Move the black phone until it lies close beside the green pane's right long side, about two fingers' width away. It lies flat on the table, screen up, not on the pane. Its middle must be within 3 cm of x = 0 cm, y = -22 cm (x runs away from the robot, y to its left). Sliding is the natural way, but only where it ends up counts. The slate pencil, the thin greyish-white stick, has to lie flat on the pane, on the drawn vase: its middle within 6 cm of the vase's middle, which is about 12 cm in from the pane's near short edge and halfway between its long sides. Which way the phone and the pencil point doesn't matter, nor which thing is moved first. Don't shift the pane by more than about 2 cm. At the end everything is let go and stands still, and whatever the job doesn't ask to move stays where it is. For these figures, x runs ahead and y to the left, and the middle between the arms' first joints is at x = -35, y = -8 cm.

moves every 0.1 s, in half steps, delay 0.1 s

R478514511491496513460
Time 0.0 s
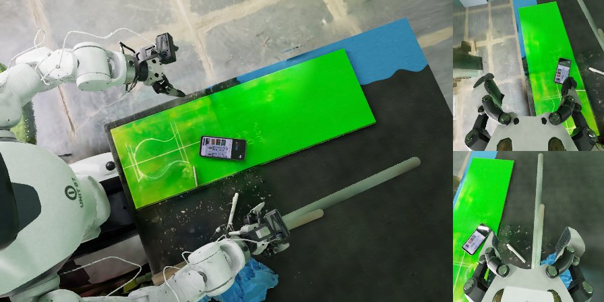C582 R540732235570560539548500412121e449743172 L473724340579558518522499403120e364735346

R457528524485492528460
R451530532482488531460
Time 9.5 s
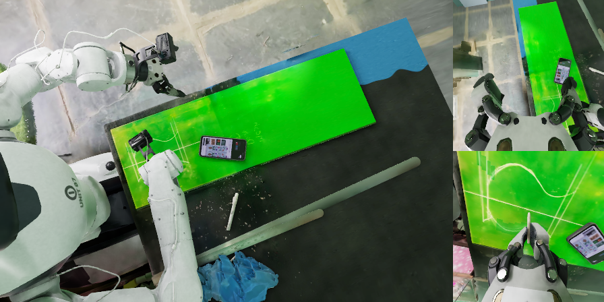C582 R448779284482596520576500565005e475706195 L473724340579558518522499403120e364735346

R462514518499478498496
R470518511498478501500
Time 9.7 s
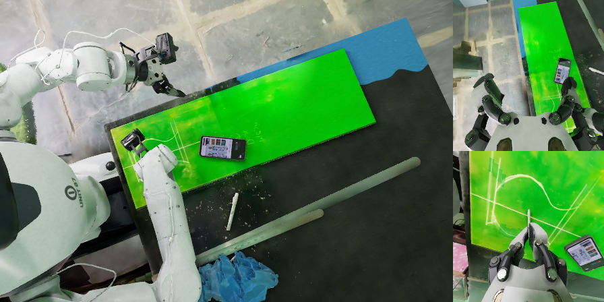C582 R444780286482597519570499571000e475706199 L473724340579558518522499403120e364735346

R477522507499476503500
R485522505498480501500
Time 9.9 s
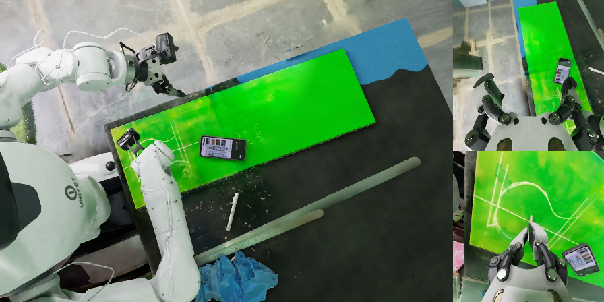C582 R442782287480597517564500577000e474706202 L473724340579558518522499403120e364735346

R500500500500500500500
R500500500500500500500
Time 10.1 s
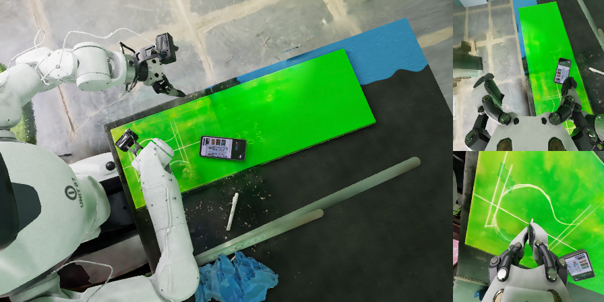C582 R442783287480597516562500578000e474706202 L473724340579558518522499403120e364735346

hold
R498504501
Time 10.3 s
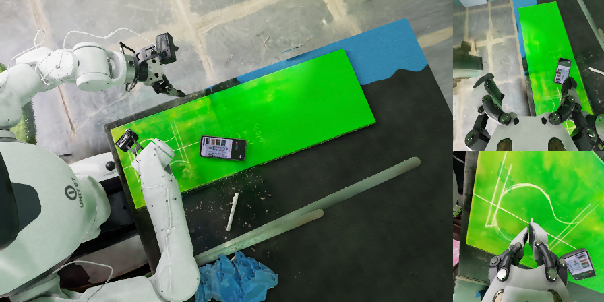C582 R442783287480597516562500579000e474706202 L473724340579558518522499403120e364735346

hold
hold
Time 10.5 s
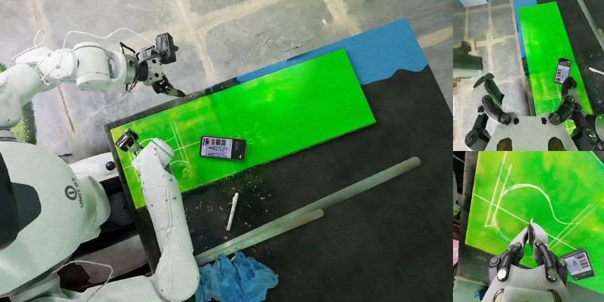C582 R442783287480597516561500579000e474706203 L473724340579558518522499403120e364735346

R503506495500504500524
R506508494500508500524
R506508492501508502518
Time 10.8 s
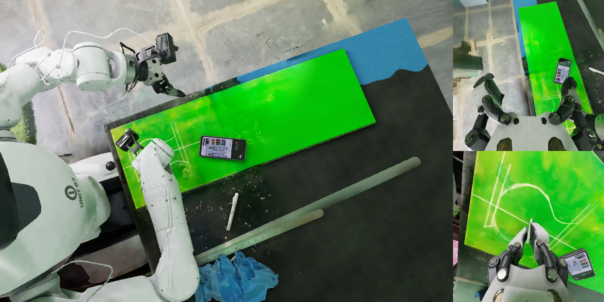C582 R443783287481597516563500577020e474706202 L473724340579558518522499403120e364735346

R506506492499510503500
R508508491498512501500
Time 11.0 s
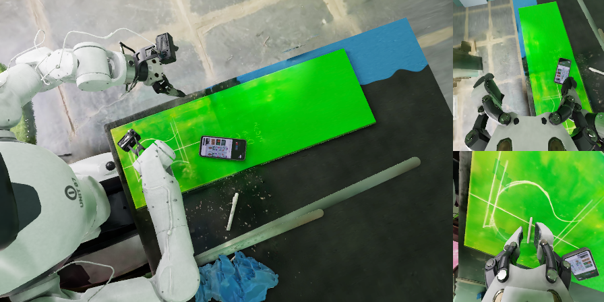C582 R444784286480597517566500575023e474707201 L473724340579558518522499403120e364735346

R508506491500508500500
R507508489500508500500
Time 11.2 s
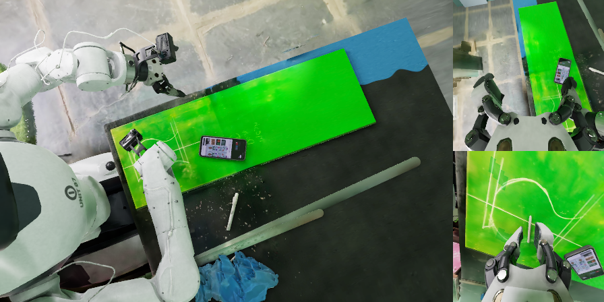C582 R445784286481597517568500573023e474707200 L473724340579558518522499403120e364735346

R507508489501512502500
R506508492501510502500
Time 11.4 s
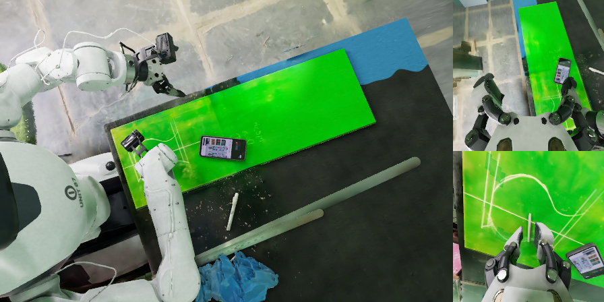C582 R445785285482597518571500570023e474708199 L473724340579558518522499403120e364735346

R503508495
R499508498
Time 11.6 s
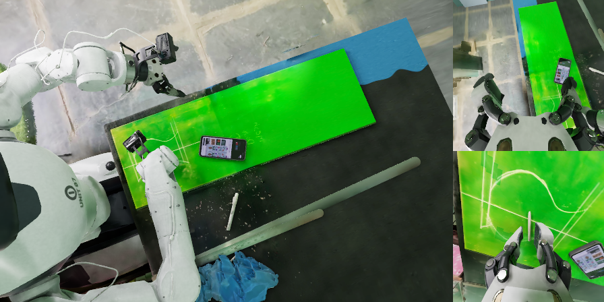C582 R446786285482596519572500569023e474708198 L473724340579558518522499403120e364735346

R499510498
R499512498
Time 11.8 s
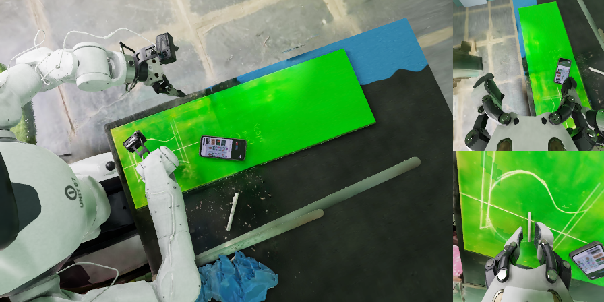C582 R446786285482596519572500569023e474708198 L473724340579558518522499403120e364735346

R499512498
R499512498
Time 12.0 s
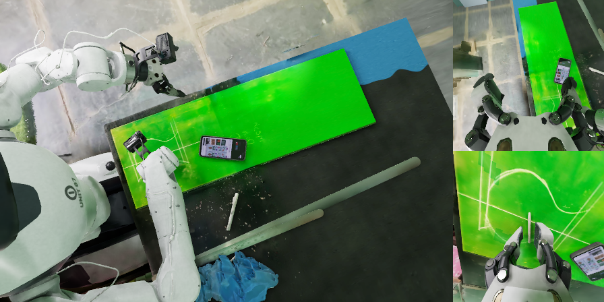C582 R446788285482596519572500569023e474709198 L473724340579558518522499403120e364735346

R499512498
R500500500
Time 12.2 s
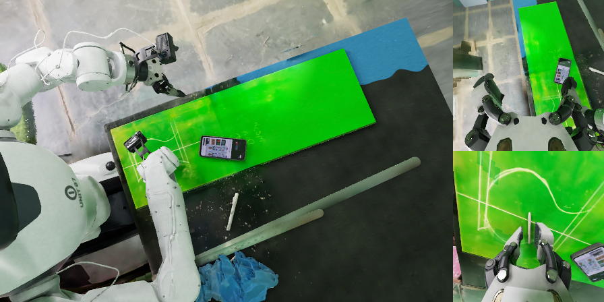C582 R446788285482596519572500569024e474709198 L473724340579558518522499403120e364735346

hold
R500500500
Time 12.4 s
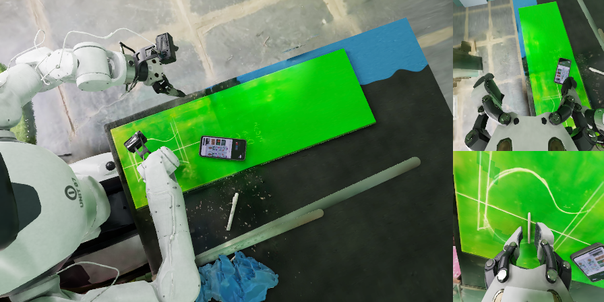C582 R446788285482596519572500569024e474709198 L473724340579558518522499403120e364735346

hold
R500500500500500500488
R500502500500500500488
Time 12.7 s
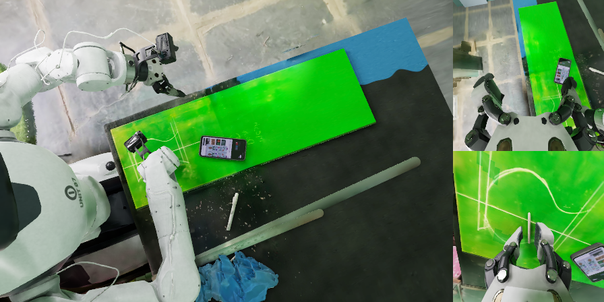C582 R446788285481596519572500569020e474709198 L473724340579558518522499403120e364735346

R500502500500500500480
R499502498500500500486
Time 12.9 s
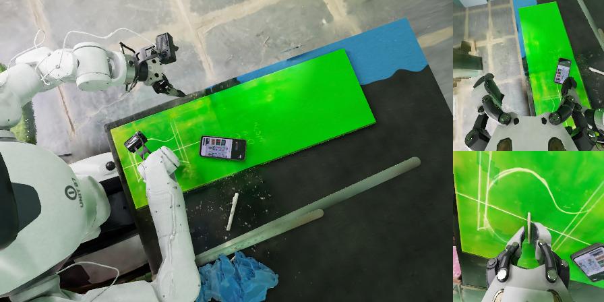C582 R446788285482596519572500569005e474709198 L473724340579558518522499403120e364735346

R499502498500500500495
hold
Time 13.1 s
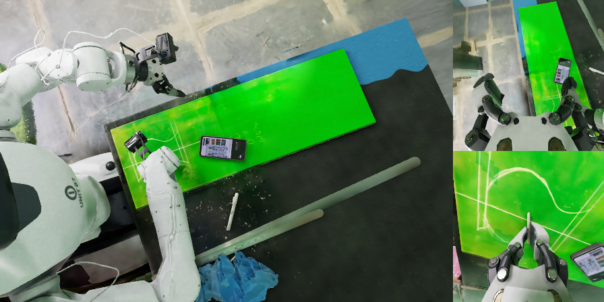C582 R446788285482596519572500569005e474709198 L473724340579558518522499403120e364735346

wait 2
R500486500
R500474500
R503478501
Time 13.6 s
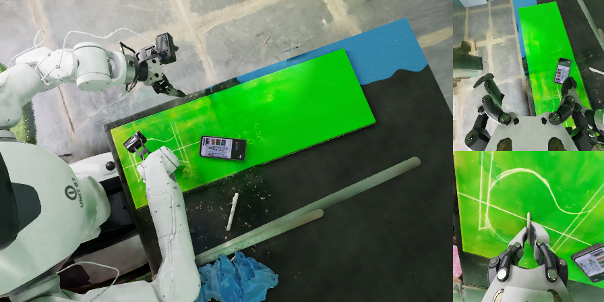C582 R445786284481596518572501569005e474708198 L473724340579558518522499403120e364735346

R505488503
R504496501
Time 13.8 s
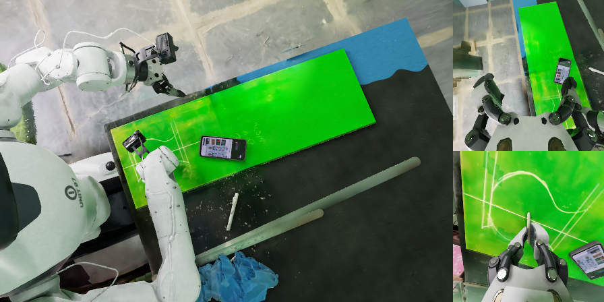C582 R446785285481596519572501569005e474708198 L473724340579558518522499403120e364735346

R504496501
R504496501
hold
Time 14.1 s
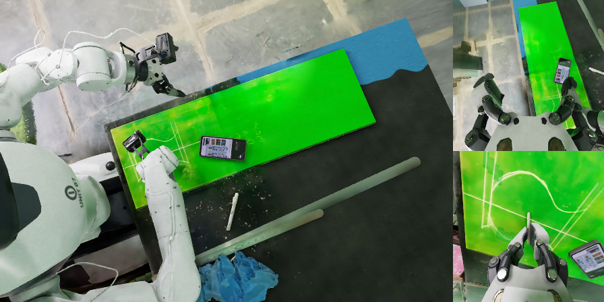C582 R446785285482596519572500569005e475708198 L473724340579558518522499403120e364735346

hold
hold
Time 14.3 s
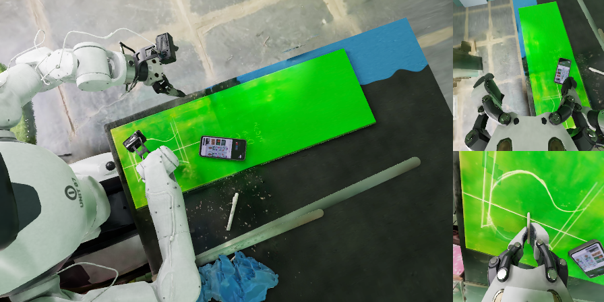C582 R446785285482596519572500569005e475708198 L473724340579558518522499403120e364735346

hold
R487502506500492500496
R478502509500488500496
R476504511500486500496
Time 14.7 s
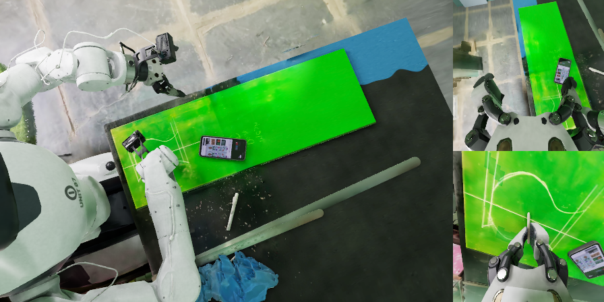C582 R444784286481596518570500572005e474708199 L473724340579558518522499403120e364735346

R481506508500488500496
R491506505
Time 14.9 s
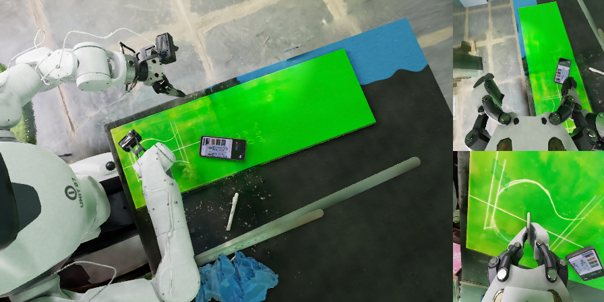C582 R443785286480596518566500575005e474708200 L473724340579558518522499403120e364735346

R490508503500492500496
R489510504498486501496
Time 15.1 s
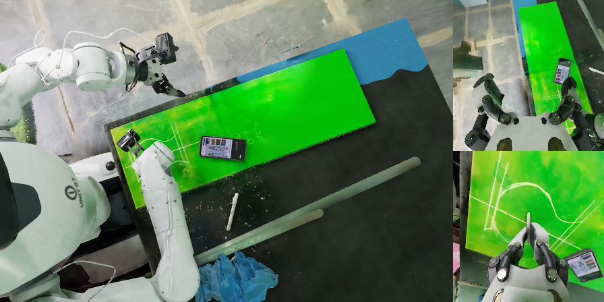C582 R442785287480596517565499576005e474708201 L473724340579558518522499403120e364735346

R485512505498484501496
R490512503500492500496
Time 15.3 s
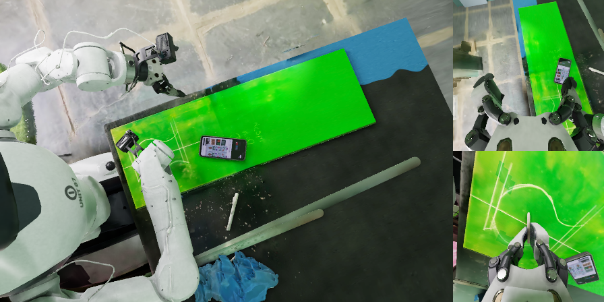C582 R441786287479597516560500580005e473708203 L473724340579558518522499403120e364735346

R494514500
R496512499
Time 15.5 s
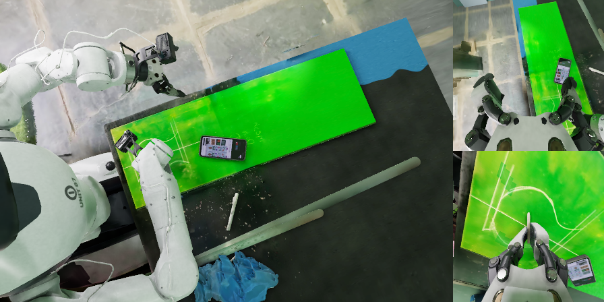C582 R441786287479597516559500581005e473708203 L473724340579558518522499403120e364735346

R497508499
R498504501
